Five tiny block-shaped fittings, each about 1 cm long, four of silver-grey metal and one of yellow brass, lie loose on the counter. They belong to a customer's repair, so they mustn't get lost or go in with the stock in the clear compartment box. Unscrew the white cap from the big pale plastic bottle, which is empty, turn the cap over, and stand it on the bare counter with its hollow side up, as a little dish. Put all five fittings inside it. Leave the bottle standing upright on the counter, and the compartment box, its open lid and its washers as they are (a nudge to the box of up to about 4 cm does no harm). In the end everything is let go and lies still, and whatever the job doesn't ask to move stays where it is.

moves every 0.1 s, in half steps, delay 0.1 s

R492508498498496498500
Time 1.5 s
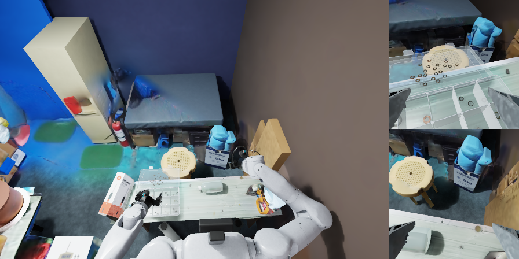C551 R564747390490584554598498520082e628718309 L443778360521560578597497477082e408712240

R482516495496492496500
R478520495496488494500
R476520495496488494500e499480512
R478520495494490496500e501472514
R488514497496492494500
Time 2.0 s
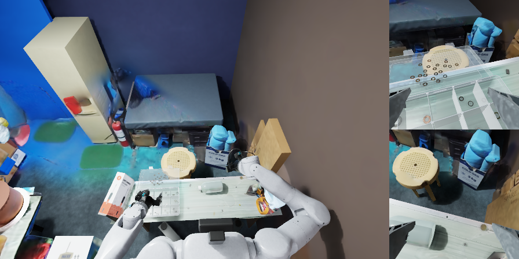C551 R558752388489586549595495529082e627718312 L443778360521560578597497477082e408712240

R486514497498490494500
R478518495496488494500
R478522495494488494500e493478518
R476520495494488494500e495472520
R484514499498490492500
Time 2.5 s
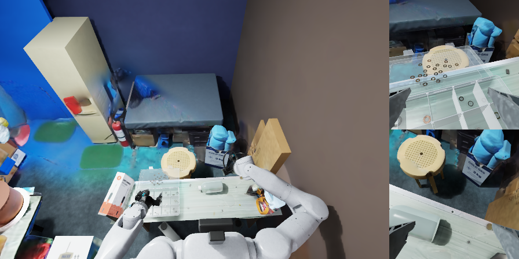C551 R554757387489589545592492538082e625715315 L443778360521560578597497477082e408712240

R484510499498492496500
R482516495496490496500
R482518495494488494500e491476518
R478522495494488494500e491468522
R484514501498490492500
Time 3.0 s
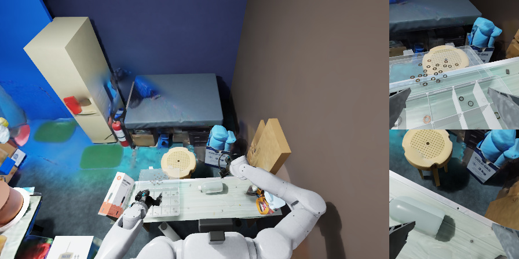C551 R549762385490591540587489548082e623712319 L443778360521560578597497477082e408712240

R480514499496488492500
R486510497496492496500
R484512497496492496500e491478514
R482518495496488494500e489472517
R482516499496486492500
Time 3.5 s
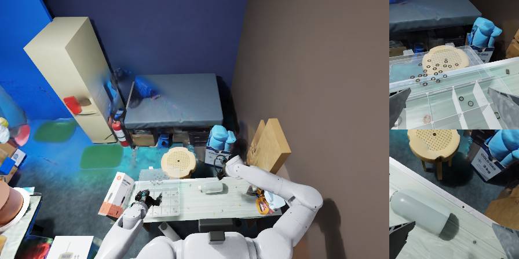C551 R545766384491593536582487555082e620709323 L443778360521560578597497477082e408712240

R482518499496486492500
R482516497496488494500
R484514497496488494500
R484514499496486492500
R482518499495486490500e471452527
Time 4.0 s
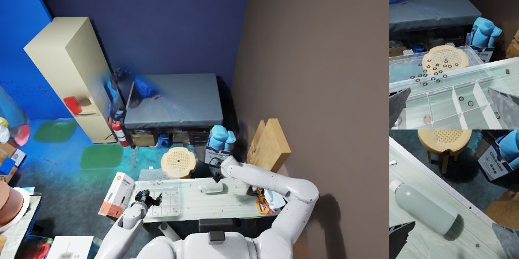C551 R541771383492595531574485565082e616703328 L443778360521560578597497477082e408712240

R482516499495486490500
R488508503498490494500
R488510501498488494500
R486518497494486492500e467460520
R482520497495484490500
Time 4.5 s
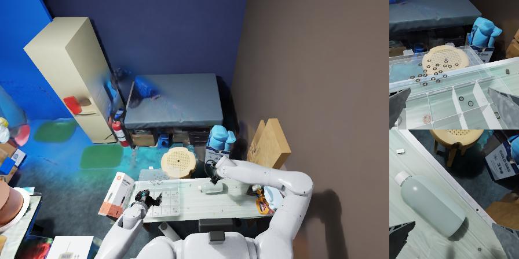C551 R537775381495597525565484574082e610695333 L443778360521560578597497477082e408712240

R484514501497484490500
R484518497495482490500e455462520
R484518499495482490500
R484518501497482488500
R488514499496486492500e457470514
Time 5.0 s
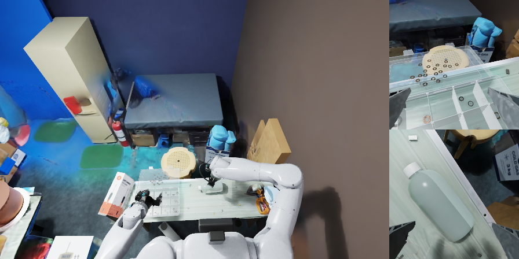C551 R532781380499598519552484584082e599687338 L443778360521560578597497477082e408712240

R490516499494484492500e455474512
R490516503495482490500
R488518499495482488500
R490514497496488492500e456478508
R492514498496488492500e454474506
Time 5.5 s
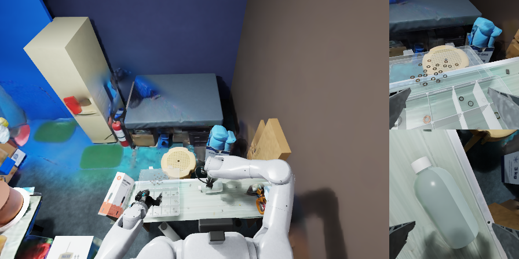C551 R530785379504599514538486591082e589683341 L443778360521560578597497477082e408712240

R494510502496484492500
R492512502494484492500
R494512502494488492500e446478503
R496510502498492494500e448472499
R498504506500490492500
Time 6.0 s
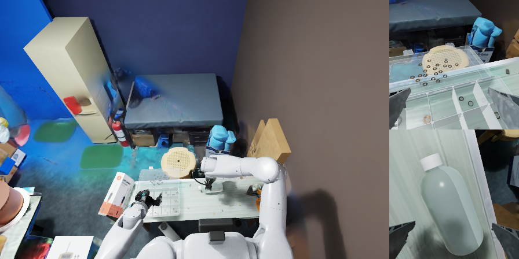C551 R528789378509599509526489596082e578679342 L443778360521560578597497477082e408712240

R498508502496488492500
R498510502496488494500e450482495
R496510500496488494500e444478493
R500504504498488492500
R498504504498490494500
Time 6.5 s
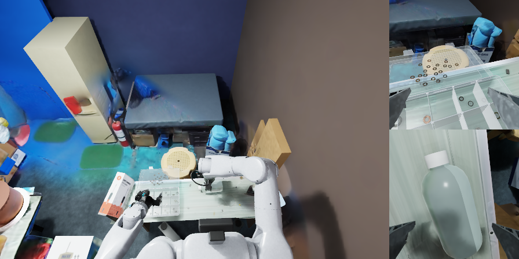C551 R527791378513599507516491598082e567675342 L443778360521560578597497477082e408712240

R500506504498490494500e458490494
R500510502496488494500e448490491
R500508504497484490500
R500508504497484490500
R498506502496490494500
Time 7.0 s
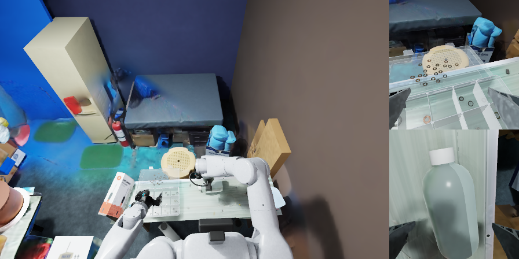C551 R527793378519598505504494600082e558674341 L443778360521560578597497477082e408712240

R500508500494486492500
R502508502493480490500
R500510500493480490500
R500506502496490494500
hold
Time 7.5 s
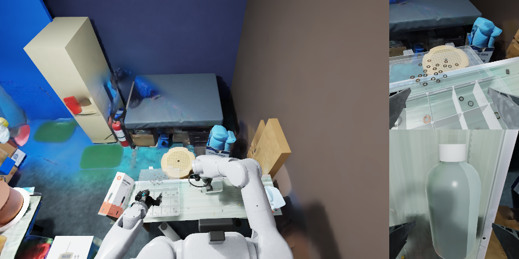C551 R527795378525597502491500600082e551676340 L443778360521560578597497477082e408712240

hold
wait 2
R502510500 L508492502500506502500
R504520500500498500500 L516484505502510506500
R506524498 L522478507502512508500e504516500
R506524498 L524478505500514506500e504520498
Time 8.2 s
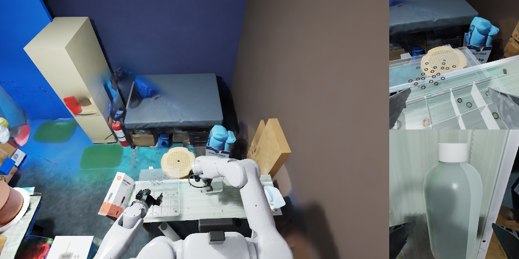C551 R528797378526597502489501599082e550678341 L445776360522560576596500472082e408712241

R506524500 L522472509504512504500
R504518500500498500500 L514480507504508504500
R504516500 L518486505502510504495
R506518500e512516507 L524488507502512506495
R506520500e514520509 L528486509502514508500
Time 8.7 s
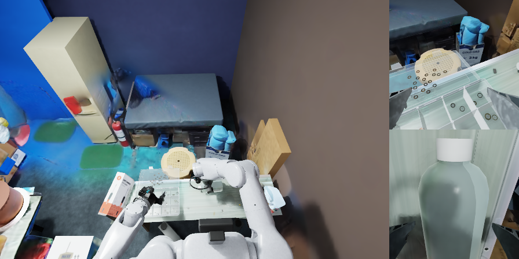C551 R529802378526596503488500599082e551682342 L450772362527561575593504463079e407714242

R504522500 L528486509502514508500e493504520
R504520500 L528486509502514506500e493506520
R504514500 L522490505502510504500
R504508500 L520492505502510504500
R504506502 L526494505500512506500
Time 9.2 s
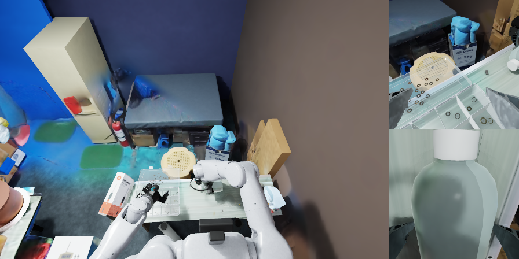C551 R530807378526597502488501599082e552685343 L456769363532561572588510453078e405713247

R504506502 L530492508502514508500
R504506502 L530490508502516506500
R504506502 L530492508502516506500
R504504502 L516494507502508506500
R502502502502502500472 L518494505500508506495
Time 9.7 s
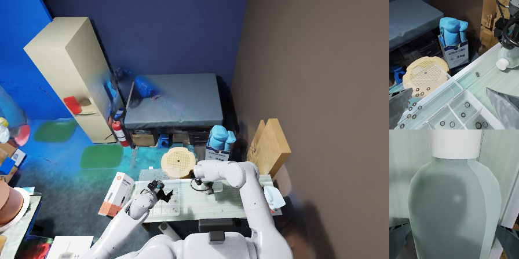C551 R530808378526597502488501599082e552686343 L463767365537563569581515443078e403710254

R502500502502502500473 L524494505500512506495
R500500500500500500484 L530492508502516506500
R500500498498500500486 L530494508502516506500
R500500498498500500486 L526494507502514508500
R500500502500500500486 L526494507502514508500
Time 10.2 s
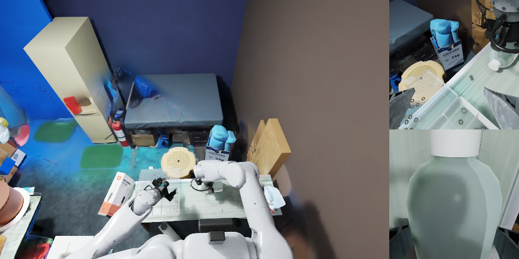C551 R531808378526596503488501599070e552687343 L469766366541564565573519435074e401707261

L528494507502514508500
L528494507502514508500
R500502500 L528496505502516508500
L524496505500514506500
R500496500 L522496507502512506494
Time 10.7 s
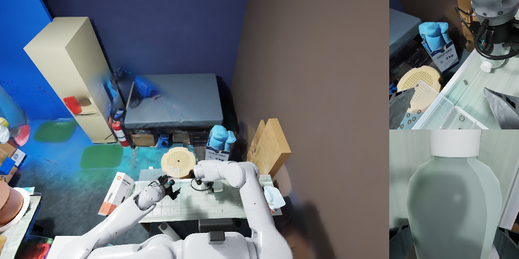C551 R531808378526597503488501599070e552686343 L476765368545567559562525425074e400701272

R500490500 L526494509502514508494
R500484500 L528494509502516508500
R500482502 L530492510502518508500
R500486500 L520494507502512506500
R498488500502504508490 L520494507502512506500
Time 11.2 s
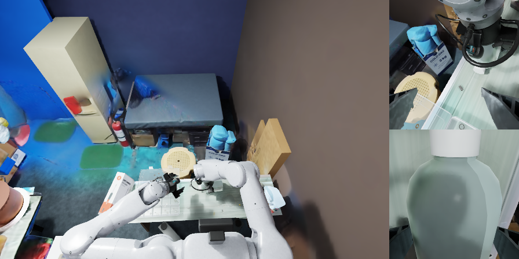C551 R531806378526596503488501599070e553685343 L482764369547569554551528419068e400696281

R498486502503506516490 L526496507502516508500
R500484502503506518490 L530494510503518510500
R500484502503508518490 L528494509504516508500
R500488500501506512490 L518496507502510504500
R500488500501504512490 L518498507502512506495
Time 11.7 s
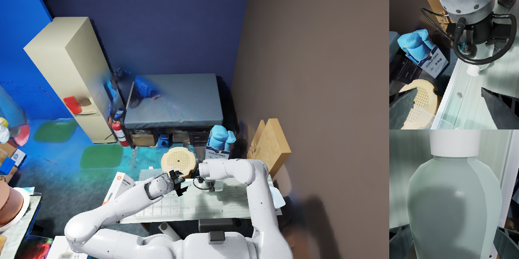C551 R530804378515599504492497600070e561681343 L488763371550571549539533414068e402691290

R496488502503504518490 L524498507502516508495
R498486502503508520490 L528496507501518510500
R500486502503508518490 L526496507501516510500
R498486502503508518490 L528496507502518508500
R498486502503508520490 L530496510502520508500
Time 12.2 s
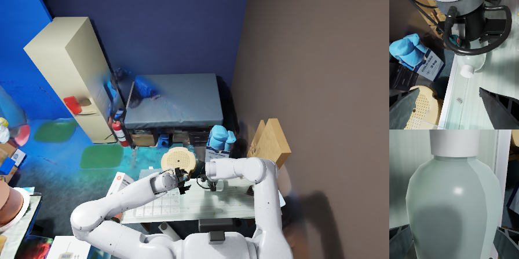C551 R530801378499600507497493600069e571678343 L495762372551575542522535409064e406685299

R498486502503508520490 L528496509503520510500
R498488502503506518490 L524496507504516508500
R498488502503506518490e552502493 L526498507502516508494
R498486502505508520490 L528498509501518510494
R498488502503508524490 L530498510501520512500
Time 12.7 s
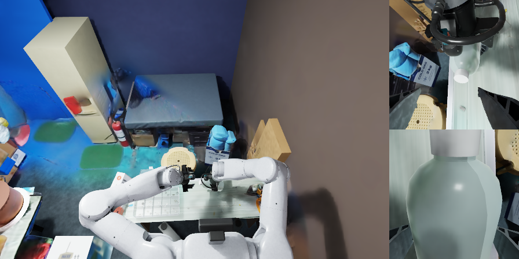C551 R529799379485598511503490599069e581678342 L501762374551578536506538408060e411681307

R498490500501506518490 L522498505502516508500
R500490504503506516490 L522498507502516508500
R496490502503506520490 L526498507501520510500
R500490502505508522490 L530498510503522510500
R502492500503506516490 L520498507504514506500
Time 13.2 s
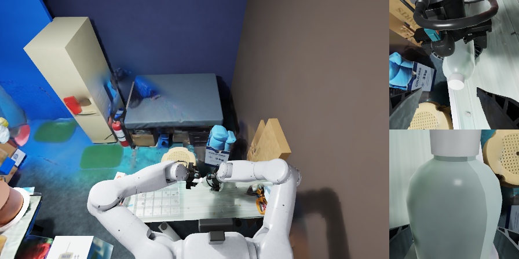C551 R528797380466593516511487599069e593680339 L508762375549583527485539409058e419676315

R502494500501506516490 L520500507502516508495
R498492504503508522490 L524502505501522510495
R500492502503510524490 L528500509503522512500
R502492500505510524490 L528502507501522512500
R500494502505508526490 L530502508501524512500
